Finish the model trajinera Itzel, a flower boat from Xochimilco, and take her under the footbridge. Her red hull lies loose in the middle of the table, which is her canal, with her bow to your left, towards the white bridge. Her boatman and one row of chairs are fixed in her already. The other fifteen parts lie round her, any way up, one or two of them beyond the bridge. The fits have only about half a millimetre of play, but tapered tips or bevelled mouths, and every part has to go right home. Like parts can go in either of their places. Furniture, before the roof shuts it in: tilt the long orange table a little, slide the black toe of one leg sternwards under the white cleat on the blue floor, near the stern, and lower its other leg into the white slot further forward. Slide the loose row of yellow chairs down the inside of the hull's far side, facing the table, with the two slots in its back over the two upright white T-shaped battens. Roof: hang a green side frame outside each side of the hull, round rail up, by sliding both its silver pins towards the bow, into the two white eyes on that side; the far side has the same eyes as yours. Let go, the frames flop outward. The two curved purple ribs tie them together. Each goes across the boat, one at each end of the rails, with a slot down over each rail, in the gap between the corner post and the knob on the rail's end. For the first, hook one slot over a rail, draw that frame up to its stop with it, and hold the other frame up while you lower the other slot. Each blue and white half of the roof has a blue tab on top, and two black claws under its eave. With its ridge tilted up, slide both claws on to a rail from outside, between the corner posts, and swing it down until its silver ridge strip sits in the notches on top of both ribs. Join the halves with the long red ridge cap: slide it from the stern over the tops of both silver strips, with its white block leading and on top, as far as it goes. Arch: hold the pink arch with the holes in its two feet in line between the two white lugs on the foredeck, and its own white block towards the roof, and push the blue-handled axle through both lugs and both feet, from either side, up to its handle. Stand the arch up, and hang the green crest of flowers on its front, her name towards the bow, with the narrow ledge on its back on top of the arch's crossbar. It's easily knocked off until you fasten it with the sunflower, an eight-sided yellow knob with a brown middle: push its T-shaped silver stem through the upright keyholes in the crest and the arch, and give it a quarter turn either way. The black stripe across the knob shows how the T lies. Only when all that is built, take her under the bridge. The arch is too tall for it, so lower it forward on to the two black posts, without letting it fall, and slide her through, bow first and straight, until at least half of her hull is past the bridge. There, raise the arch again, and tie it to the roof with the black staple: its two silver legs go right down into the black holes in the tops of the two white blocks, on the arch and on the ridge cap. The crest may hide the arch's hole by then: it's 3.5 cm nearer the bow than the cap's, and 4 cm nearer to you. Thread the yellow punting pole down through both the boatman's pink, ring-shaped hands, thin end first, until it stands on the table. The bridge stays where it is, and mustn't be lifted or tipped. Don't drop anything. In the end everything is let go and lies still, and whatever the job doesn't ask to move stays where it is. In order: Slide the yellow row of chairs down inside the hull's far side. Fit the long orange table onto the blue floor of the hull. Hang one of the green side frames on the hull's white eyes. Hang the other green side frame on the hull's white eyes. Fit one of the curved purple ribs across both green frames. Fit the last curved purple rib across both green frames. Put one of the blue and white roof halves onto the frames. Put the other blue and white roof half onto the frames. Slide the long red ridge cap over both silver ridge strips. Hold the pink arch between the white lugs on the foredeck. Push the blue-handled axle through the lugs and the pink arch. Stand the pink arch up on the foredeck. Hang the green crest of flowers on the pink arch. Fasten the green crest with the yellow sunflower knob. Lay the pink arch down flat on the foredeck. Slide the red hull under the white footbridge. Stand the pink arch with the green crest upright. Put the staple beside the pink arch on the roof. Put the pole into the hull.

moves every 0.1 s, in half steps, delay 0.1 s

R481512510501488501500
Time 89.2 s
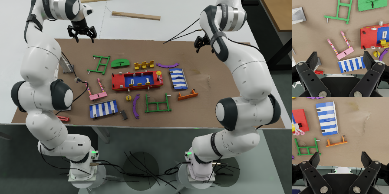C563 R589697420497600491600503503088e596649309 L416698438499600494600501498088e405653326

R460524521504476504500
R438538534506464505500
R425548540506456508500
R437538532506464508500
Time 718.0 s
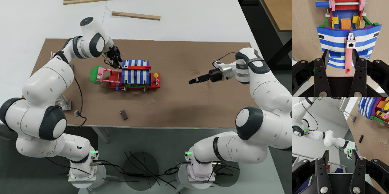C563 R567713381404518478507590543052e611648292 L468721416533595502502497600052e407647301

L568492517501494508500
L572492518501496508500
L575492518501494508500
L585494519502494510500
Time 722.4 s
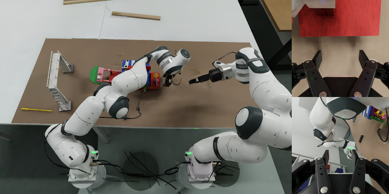C563 R567713381404518478507590543052e611648293 L540779423475597506502494600074e461704346

L480504501504498504500e496464486
L483496498
L487488491
L490480491
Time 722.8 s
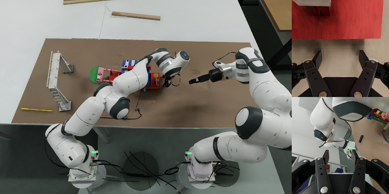C563 R567713381404518478507590543052e611648293 L539782424474596508501492600074e462704346

L490478491
L490478491
L490480491
L491484489
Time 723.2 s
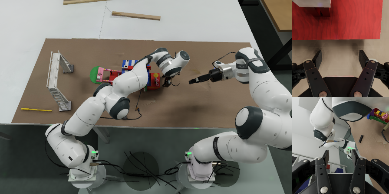C563 R567713381404518478507590543052e611648293 L539781424474596508501492600074e461703346

L491490489
L494500492
L497506495
L499508499
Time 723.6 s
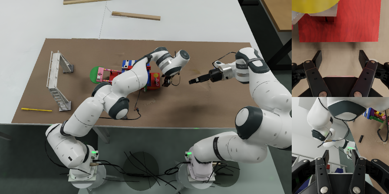C563 R567713381404518478507590543052e611648293 L538779423474596508501492600074e461700345

L501506501
hold
L504498501
L503498503
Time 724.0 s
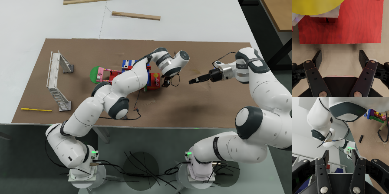C563 R567713381404518478507590543052e611648293 L537780423473596508501492600074e461700345

L503498503
L503498503
L503498503
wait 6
L501504499
L493504499
L486504498
L477504499
L470504498
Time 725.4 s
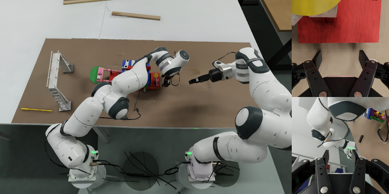C563 R567713381404518478507590543052e611648293 L537780423474596508501492600074e460699345

L460500497
L451494494
L442492494
L434490490497500500500
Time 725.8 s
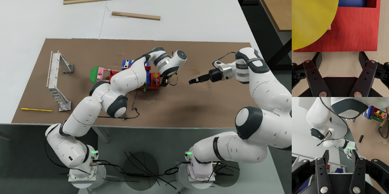C563 R567713381404518478507590543052e611648293 L534781425474596508500492600074e458697345

L424492489
L408492486495496503500
L398492485495494503500
L393490485495496503500e449414476
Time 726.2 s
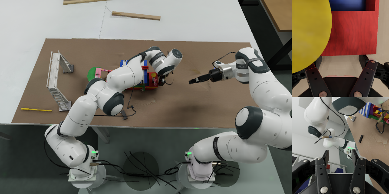C563 R567713381404518478507590543052e611648293 L528781426475597507500493600074e454690345

L393490482495496503500e449416473
L391488484496496504500
L389488484498496506500
L390490485496496504500
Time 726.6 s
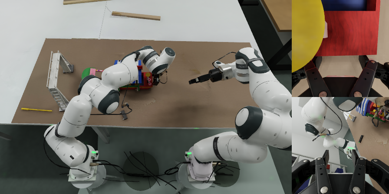C563 R567713381404518477507590543052e611648293 L518781426476597504498495600074e449683344

L389490484496498504500
L390490485
L391490484497498503500
L393490482497498503500
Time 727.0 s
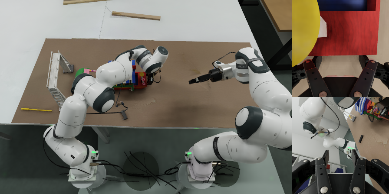C563 R567713381404518477507590543052e611648293 L507781427475597502496497600074e444677343

L393490482497496503500
L393490482
L394490481496496502500
L394488481
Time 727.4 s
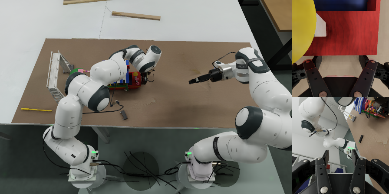C563 R567713381404518477507590543052e611648293 L496781427475597500495498600074e439673342

L395490479
L395490479497498503500
L397490478
L397490478497498503500
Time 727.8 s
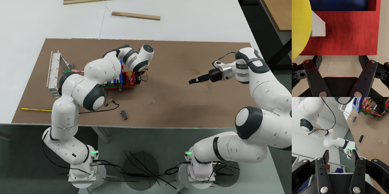C563 R567713381404518477507590543052e611648293 L485781427475597499493500600074e434669341

L398490479499496501500
L398490479
L399490478
L404490476
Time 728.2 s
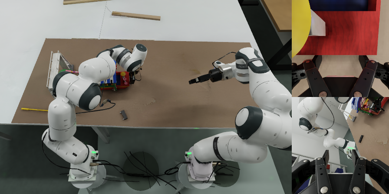C563 R567713381404518477507590543052e611648293 L475781427474597497492501600074e430665339

L422490476
L429490477499498501500
L436492478
L445494481
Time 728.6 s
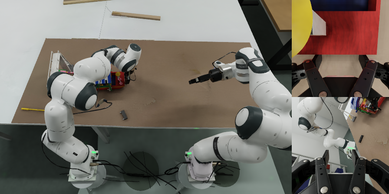C563 R567713381404518477507590543052e611648293 L467780427475597497491501600074e427663337

L448494481
L449494482
L449494482
L448494481
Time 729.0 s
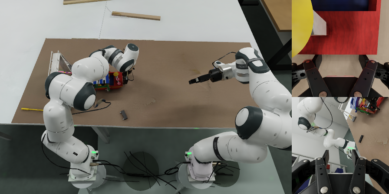C563 R567713381404518477507590543052e611648293 L464780426475597496490501600074e426662336

L446494482501498501500
L446494482
L452494482
L458494481
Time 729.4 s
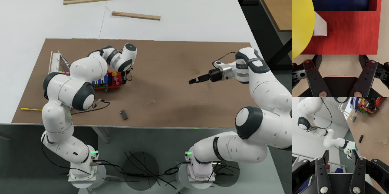C563 R567713381404518478507590543052e611648293 L461780426475597496490501599074e425661336

L462494482
L465494482
L469494483
L478494486
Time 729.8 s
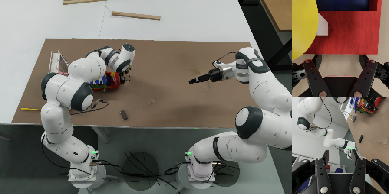C563 R567713381404518478507590543052e611648293 L458780425475597496489501599074e423660334

L488496492
L497498497
hold
L503502505
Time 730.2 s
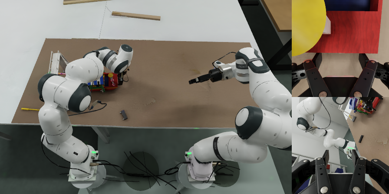C563 R567713381404518478507590543052e611648293 L456779424475597496489501599074e422659332

L503502505
L504502504
L504502504
L504502504
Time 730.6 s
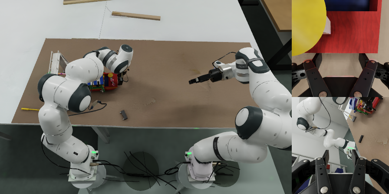C563 R567713381404518478507590543052e611648293 L455779424474597497490501599074e422658332

L504502504
L504502504
L504502504
L496502499
L487502494500502500500
L471502493
L454502491
L434502490
L417502488
L408500486499500499500
L405498483
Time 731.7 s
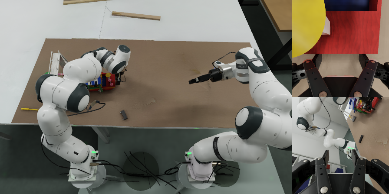C563 R567713381404518478507590543052e611648293 L449780424474596497489500599074e420658331

L407496482
L410496481
L411496480
L414494480
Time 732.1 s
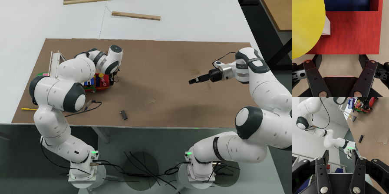C563 R567713381404518478507590543052e611648293 L438780423474596496488500599074e417656329

L415494481500502500500
L415494481
L414494483
L414494483
